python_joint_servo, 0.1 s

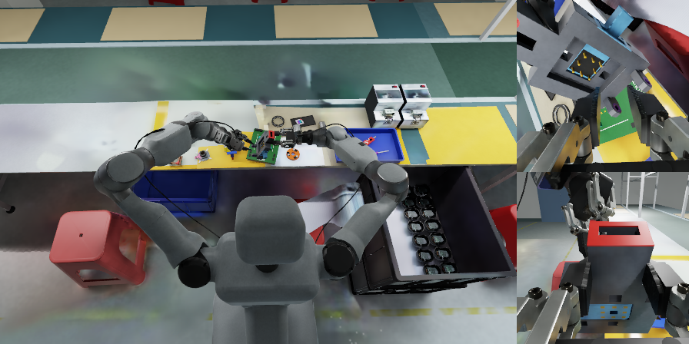R joints -151 -45 96 69 100 22 -69, 552 -32 242, 0 100 -1, 100 0 0, 40. L joints 107 54 -65 -93 -51 -24 36, 535 47 210, 19 -64 -74, -68 46 -57, 23. Camera -160 26 1257, 47 -1 -88, -2 -100 0
right.servo_j([-2.636, -0.785, 1.679, 1.198, 1.748, 0.392, -1.203])
right.gripper.move(0.040)
left.servo_j([1.871, 0.948, -1.129, -1.626, -0.883, -0.427, 0.625])
left.gripper.move(0.023)

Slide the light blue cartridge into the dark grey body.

right.gripper.move(0.027)
left.servo_j([1.875, 1.007, -1.131, -1.563, -1.039, -0.340, 0.752])
